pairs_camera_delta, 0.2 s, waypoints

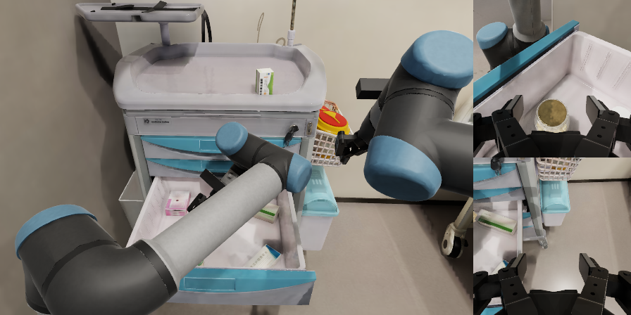R 256 2 602, 7 40 91, 100 4 -9, 60. L -111 203 760, -63 77 -6, -61 -45 65, 70. Camera 1270, 0 -83 -56

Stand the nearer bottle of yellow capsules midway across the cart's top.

R: position x=+11 y=+90 z=-12 rotation rx=-3.1 ry=+3.8 rz=+3.9 grip=-1 | L: position x=+0 y=+0 z=+0 rotation rx=+0.1 ry=-0.1 rz=+0.0
